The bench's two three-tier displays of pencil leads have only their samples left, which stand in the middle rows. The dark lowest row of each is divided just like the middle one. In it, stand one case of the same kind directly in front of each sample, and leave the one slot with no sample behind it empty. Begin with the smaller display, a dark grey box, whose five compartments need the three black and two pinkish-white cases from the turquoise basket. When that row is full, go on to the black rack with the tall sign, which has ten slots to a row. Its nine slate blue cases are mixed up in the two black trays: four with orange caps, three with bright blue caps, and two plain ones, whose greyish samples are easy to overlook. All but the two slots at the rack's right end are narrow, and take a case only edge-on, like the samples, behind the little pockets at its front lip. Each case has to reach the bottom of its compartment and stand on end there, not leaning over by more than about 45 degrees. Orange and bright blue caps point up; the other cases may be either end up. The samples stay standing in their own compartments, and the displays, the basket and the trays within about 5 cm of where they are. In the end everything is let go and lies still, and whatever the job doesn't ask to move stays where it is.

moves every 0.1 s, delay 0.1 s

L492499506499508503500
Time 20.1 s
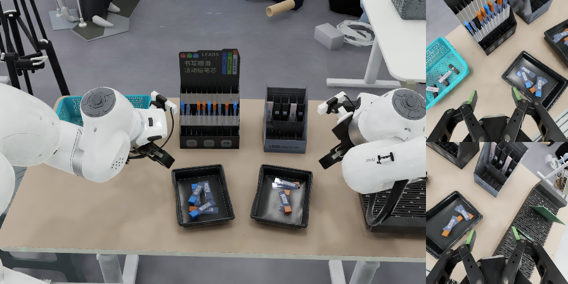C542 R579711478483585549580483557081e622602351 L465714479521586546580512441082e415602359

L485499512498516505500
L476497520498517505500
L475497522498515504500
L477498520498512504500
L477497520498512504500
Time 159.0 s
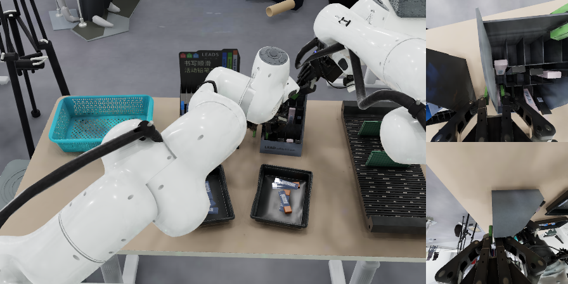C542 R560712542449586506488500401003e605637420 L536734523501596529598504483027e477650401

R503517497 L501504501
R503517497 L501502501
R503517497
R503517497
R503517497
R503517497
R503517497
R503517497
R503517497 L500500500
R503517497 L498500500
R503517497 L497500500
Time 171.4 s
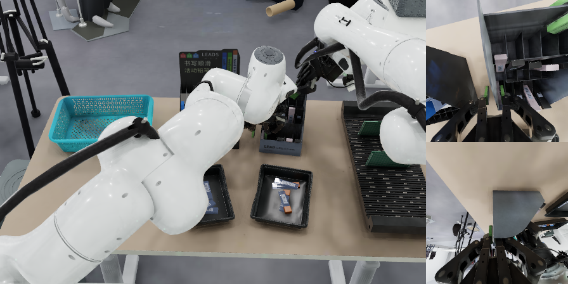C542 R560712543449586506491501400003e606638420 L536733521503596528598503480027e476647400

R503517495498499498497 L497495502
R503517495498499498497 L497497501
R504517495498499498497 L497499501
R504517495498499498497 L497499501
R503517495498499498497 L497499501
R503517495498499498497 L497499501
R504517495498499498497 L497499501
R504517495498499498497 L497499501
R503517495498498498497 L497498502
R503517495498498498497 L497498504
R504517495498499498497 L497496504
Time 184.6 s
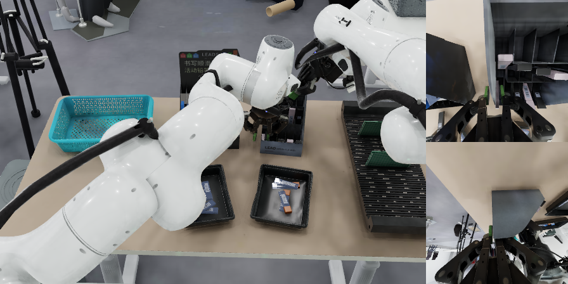C542 R560712542449586506488501401003e606637420 L536734518497599513600505492026e475655408

R504516497 L496500500
R504516497 L496500500
R504516497 L496500498
R504516497 L496499496
R504516497 L496499494
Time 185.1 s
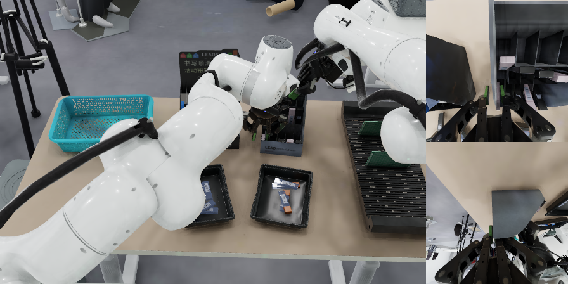C542 R560712542449586507488501401003e606637420 L536734518497599513600504492026e475655408

R504516497 L495500495
R504516497 L495500495
R504516497 L495500496
R504516497 L498499497
R504516497 L500500499
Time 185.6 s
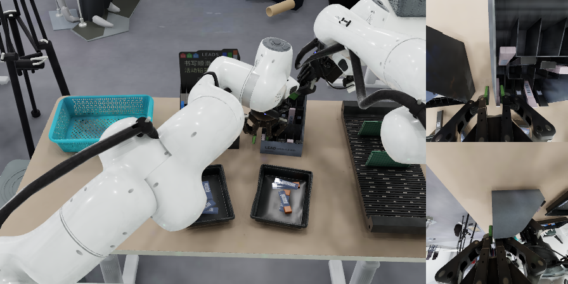C542 R560712542449586507488501401003e606637420 L535734515497599513600504492026e475652405

R504516497 L501499501
R504516497 L502498501
R504516497 L502498501
R504516497
R504516497
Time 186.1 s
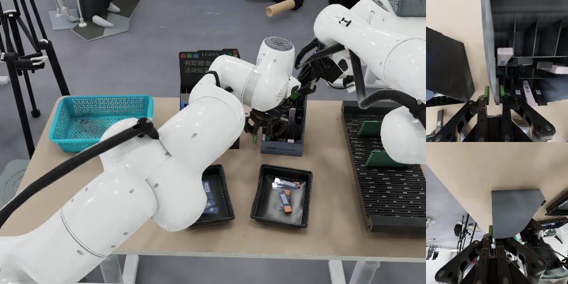C542 R560712542449586507488501401003e606637420 L536734515497599513600504492026e475653406

R504516497
R504516497
R504516497
R504516497
R504516497
R504516497 L501497502
R504516497 L501494503
R503516497 L501491504
R503516497 L499491504
R504516497 L501487506501501500500
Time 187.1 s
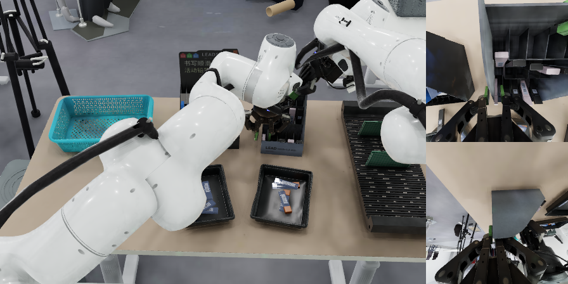C542 R560712542449586507488501401003e606637420 L537731517497599513600504492026e475654406

R504516497 L503484507503502500500
R503516497 L502478505505503500500
R503516497 L500474504507503500500
R504516497 L497470498508503499500
R504516497 L495469493509503499500
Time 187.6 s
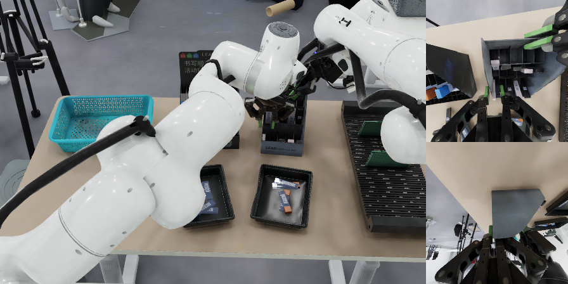C542 R560712542449586507488501401003e606637420 L540720519499598522599503488026e475650404

R503516497 L493474487510502499500
R503516497 L493479484510501500500
R504516497 L493489485507500500500
R504516497 L494494488505500500500
R503516497 L494498496
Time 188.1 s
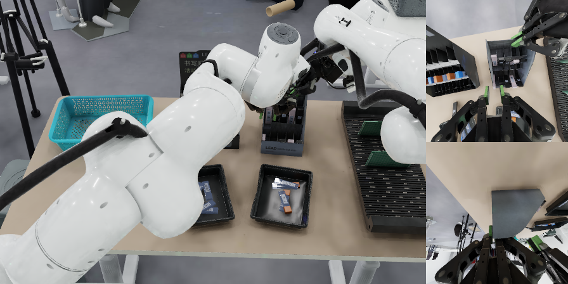C542 R560712542449586507488501401003e606637420 L539709514502593536599503486026e474636389

R503516497 L495500498
R504516497 L496500500
R504516497 L496500500
R503516497 L497500500
R503516497 L497500500
R504516497 L498500499
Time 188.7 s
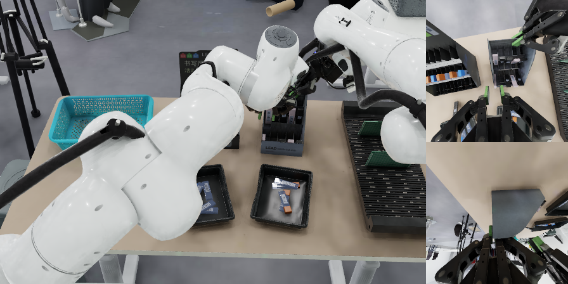C542 R560712542449586507488501401003e606637420 L538709513502593538599503486026e474634387

R504516497
R503516497
R503516497
R504516497
R504516497
R504511497 L492502495503498500500
R504506497 L484503489506497499500
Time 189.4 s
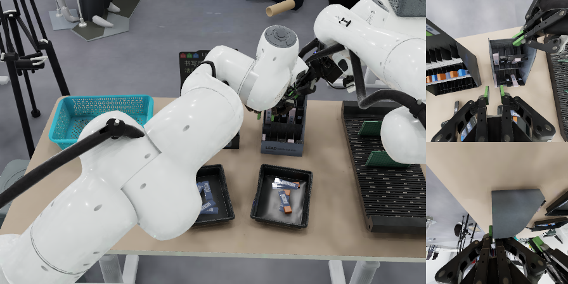C542 R560712542449586507488501401003e606637420 L537709513502592538599504487026e473633386

R503504497 L475505481507497499500
R504503497 L470506477505498499500
R503502498 L471504481505498500500
R503502498499500499520 L472504481505498499500
R502501499499500499520 L472504480506497500500
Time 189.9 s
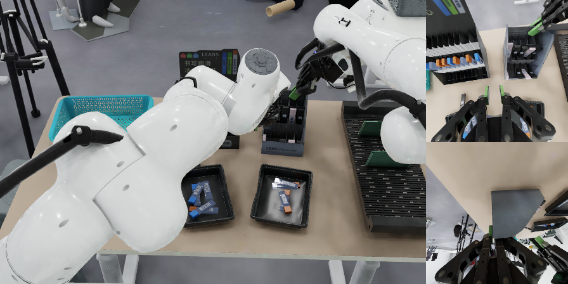C542 R560712542449586506489500401004e606637420 L525711504501589546600504491026e469624374

R502501499500500499518 L475504482505498500500
R500499500500500499509 L476503483505498499500
L474503482506497499500
L479502487505498499500
R506491499 L482502486505498499500e493494482
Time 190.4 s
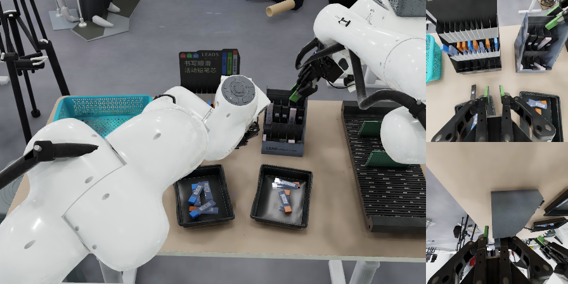C542 R561712542450586505489500401023e606636419 L512714494499584554600504496026e464618363

R512482498 L479501487506497500500
R516475491500501499500 L474503483507497500500
R516477485499501498500 L477503482508497499500
R510488473499501496500 L482501489507497499500
R506496466499501495500 L485500491506497499500
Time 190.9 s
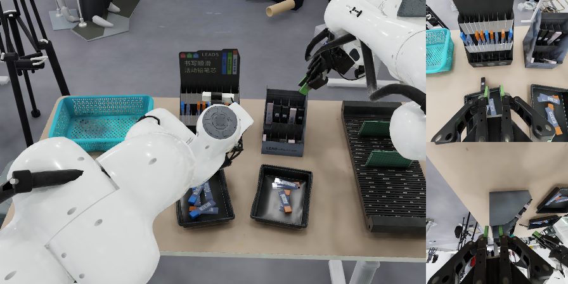C542 R567703538452587505488499401023e608630415 L501716487497578562600503500026e462617352

R505501462500502495500 L488500493505497499500
R506501463500503495500 L488500494506498500508
R507500463499503495500 L489502494506498500508
R506500466499502495500 L490502495505498499505
R506499466499502495500 L492505499505497499500
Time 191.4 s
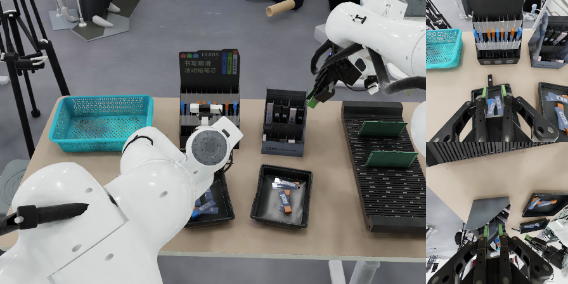C542 R569702520459591505484499401023e609617399 L495717483495572569600502505035e465621343

R507500465499502494500 L493507502506497499500
R505500472500502495500 L495507503505498500500
R504499472500502495500 L497508503506498499500
R507500469499503494500 L497509504506497499500
R507499464498503493500 L497507504505498500500
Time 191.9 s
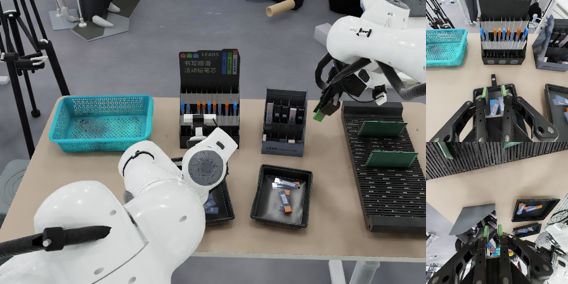C542 R572702505468595505481498402023e612609387 L492721483493567574600501509035e470626340

R506498466499503493500 L500502502
R506500472499503493500 L502497501
R505501474499503493500 L500498502
R504500475499502493500
R504499477499502493500
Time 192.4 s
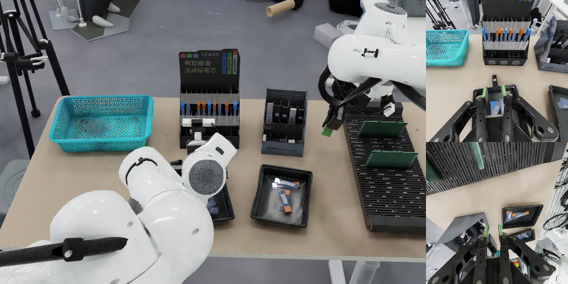C542 R575701489480598503475498403023e616605375 L491723483492564576599500510035e473630340

R504499479499503493500
R503499482499503493500
R502500488499502495500
R502500491499501496500
R502500491499501496500
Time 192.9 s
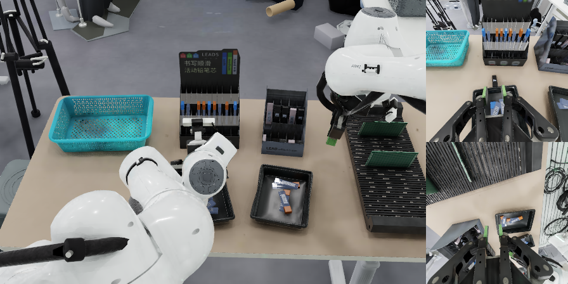C542 R577701481491600502471499404023e619603369 L491722483492564576599500510035e473630340

R501500490499501496500
R500499492500501497500
R502500493499502497500
R502500493499502496500
R502500491499502495500
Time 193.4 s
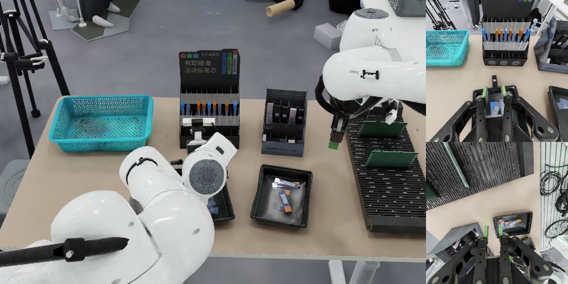C542 R577701477497600500469499405023e619603367 L491723483492564576599500510035e473630340

R501499495500501497500
R500499497
hold
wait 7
L501505506497497499500
L501511513493495499500
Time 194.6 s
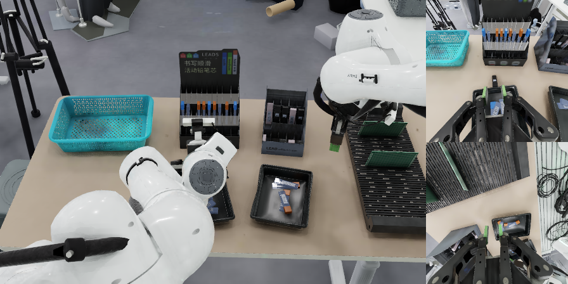C542 R578700476500600500467500405023e619603367 L491723483492565576599500511035e474630341

L501513516493496499500
L501511514496498499500
L499511508
L501510507
L500506507
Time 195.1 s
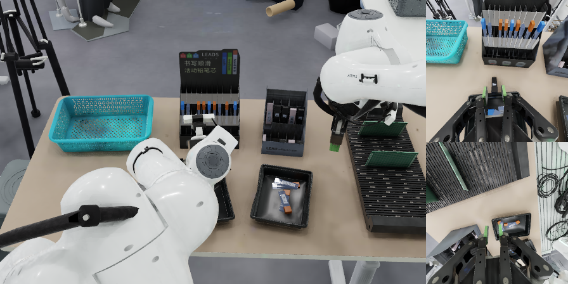C542 R578700476500600500467500405023e619603367 L491728489489570570599500516035e475629349

L499504505
hold
L500500501
L500500501500500500466
L500500501500500500466
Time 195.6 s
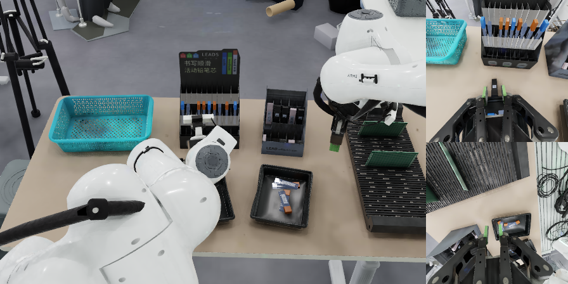C542 R578700476500600500467500405023e619603367 L491730491489570570599500516033e476630352

L500500500500500500470
L501500500500501500479
L501500500500501500485
L500500500500500500485
L500491498500500500485
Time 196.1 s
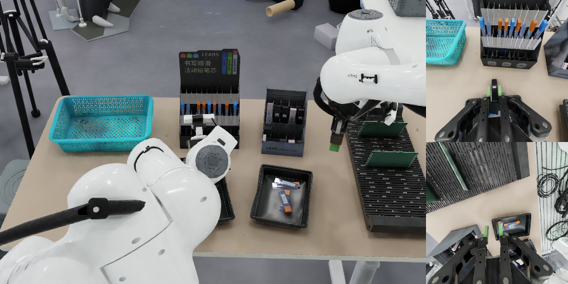C542 R578700476500600500467500405023e619603367 L491730491489570571599500516016e476629352

L502481497
L515470498495502500490
L526467500491503500490
L539466507489503500490
L544469509490503501490
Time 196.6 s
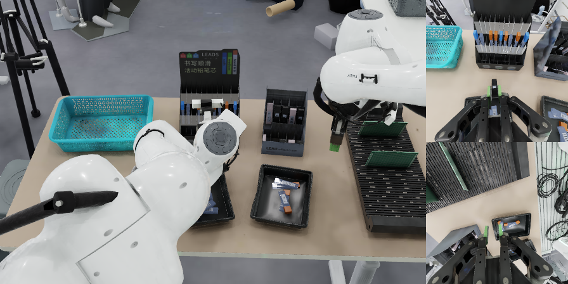C542 R578700476500600500467500405023e619603367 L498718491492575566599500513016e470624352

L543482508492503501490
L538491509493503500490
L528497509494503500490
L531496509493503500490
L534495508492503500490
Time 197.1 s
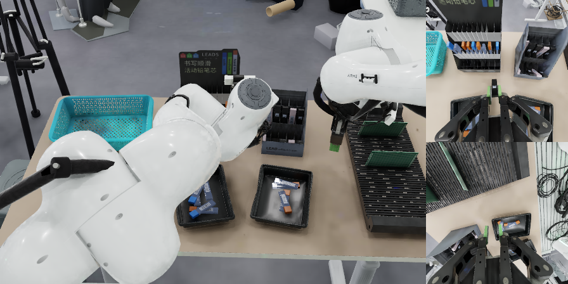C542 R578700476500600500467500405023e619603367 L517711496494583556600502507016e468622361

L527497507493502500490
L524497507493502500490
L528498506492504500490
L533497509491504500490
L530497511490504500490
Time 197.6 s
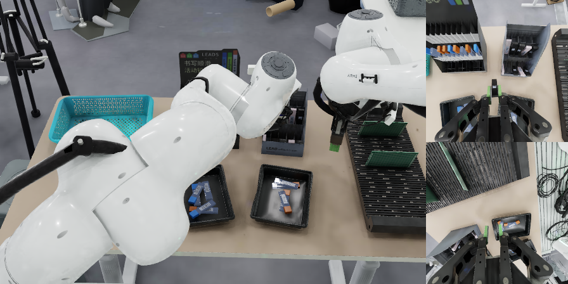C542 R578700476500600500467500405023e619603367 L532709499497590544600503502016e471625372

L526500512490504500490
L522500515490504499490
L516502517490504500490
L513502516491504500490
L509501510494502500490
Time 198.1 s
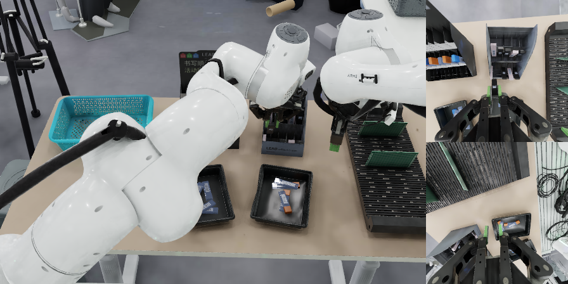C542 R578700476500600500467500405023e619603367 L541709506500596529600502495016e474635388

L508501508495502500490
L506502506495503500490
L506502508494502500490
L504502507496502499490
L505501504496502500490
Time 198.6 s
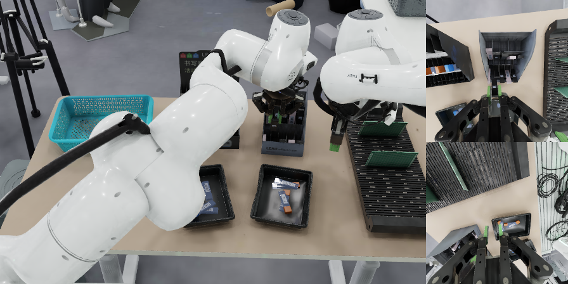C542 R578700476500600500467500405023e619603367 L544710511500598520600501491016e474644399

L505501504496502500490
L505501506494502500490
L505501507495502499490
L503500503497502500490
L503500499
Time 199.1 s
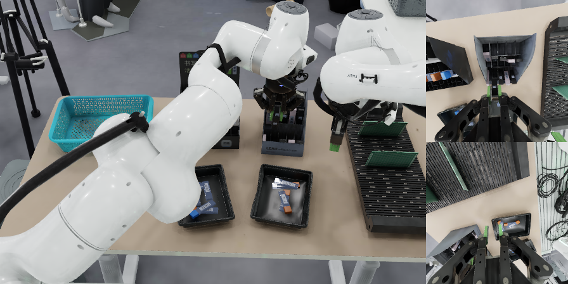C542 R578700476500600500467500405023e619603367 L545710514501599512599500489016e472653410

L503501497
L501501498
hold
hold
hold
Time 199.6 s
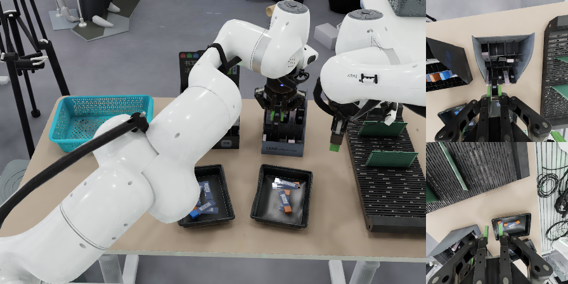C542 R578700476500600500467500405023e619603367 L546710513501599512599500488016e472655411

hold
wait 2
R508499498 L508503498503500499490
R517497495 L516506497505500499490
R522496494 L522509494506500499490e511497485
R521496494 L522509494505500500490
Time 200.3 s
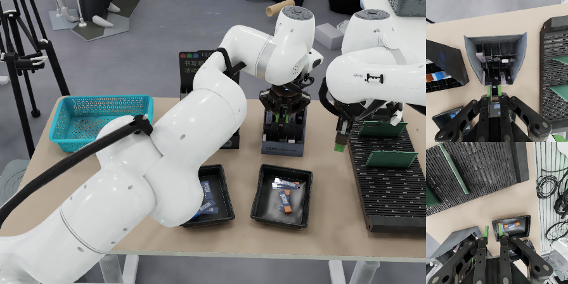C542 R582700474499600500467500405023e621603365 L550712512502599516599500487016e474653407

R517498495 L521509497506500499490
R516498495 L521510496506500499490
R510498497 L513506497504500500490
R509498497 L507506499
R510498497 L507507502501500500490
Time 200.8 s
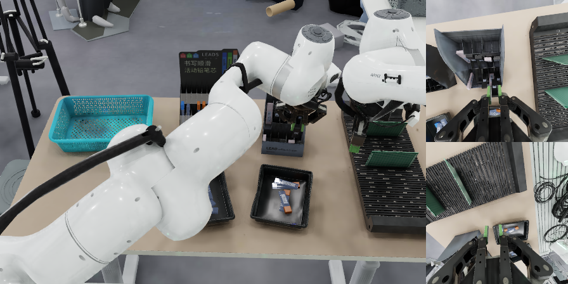C542 R589698472499600500467500405023e624602361 L559716509503597525599500487016e478655403

R510498497 L508507501
R505499499 L508508499
R500501500 L505506500
L505507500
L503504497
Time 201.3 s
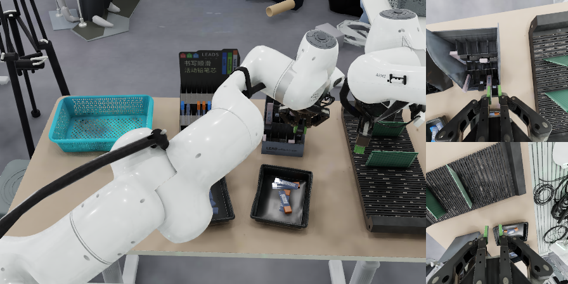C542 R591698471499600500468500405023e625602359 L562719510503597526599501487016e479658404

L501499495
L500497493
L499499494
L499500496
L499500496
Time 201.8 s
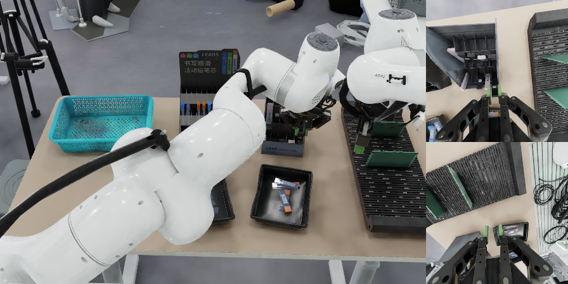C542 R591698472500600500468500405023e625602359 L562719508503597526599500487016e480656402

L499500497
L500501498
hold
hold
hold
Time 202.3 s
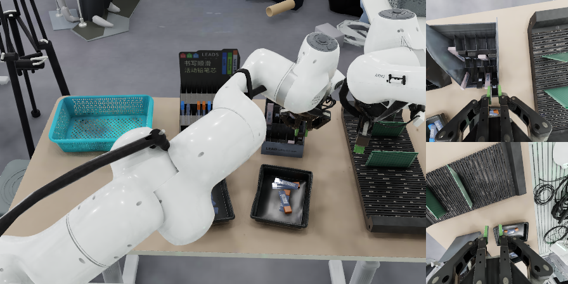C542 R591698472500600500467500405023e625602359 L562718507503597526599500487016e480655401

hold
L501501502
L502501505
L502503507
L502505507
L501504503
L502502500
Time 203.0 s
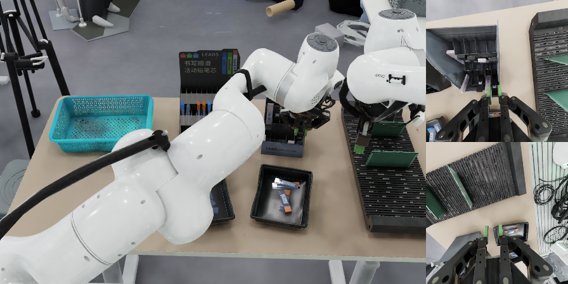C542 R591698472500600500467500405023e625602359 L562720509503597525599501487016e479659404

L501498497
L500497495
L499497496
L499498496
L499499497
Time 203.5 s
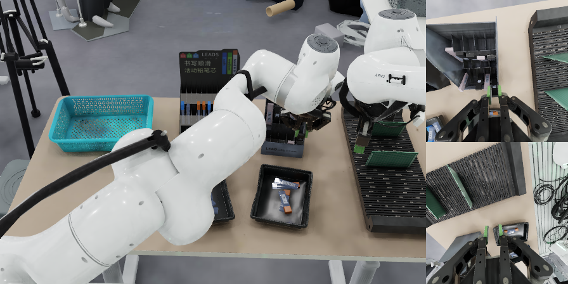C542 R591698472500600500467500405023e625602359 L563720507503597525599500487016e480657402

L499498496
L499498495
L499499497
hold
hold
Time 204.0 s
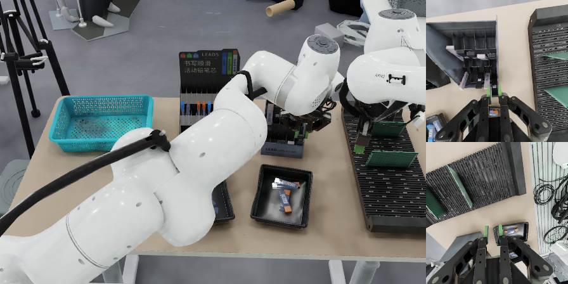C542 R591698472500600500467500405023e625602359 L562719506503597526599500487016e480655400

hold
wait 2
L498496504
L496493509500501500490
L491493513499502500490
L487497514498501500490
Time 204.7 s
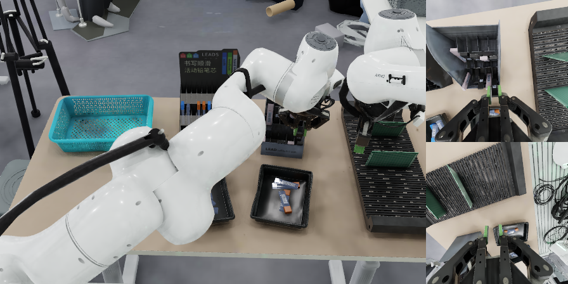C542 R591698472500600500467500405023e625602359 L561718508503597525599501486016e479655401

L488501511497500500490
L490501510
L496501506
L497501506
L497502505
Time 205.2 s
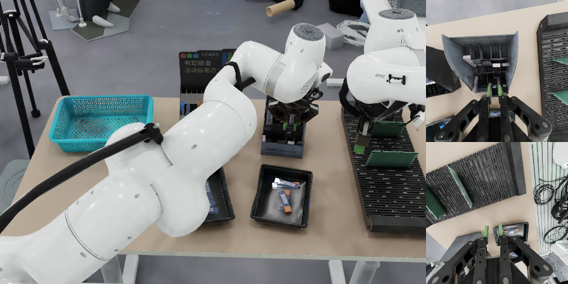C542 R591698472500600500467500405023e625602359 L555718512502597522599501486016e477656405

L495502507
L497501505
L498500504
L497501505
L495502506
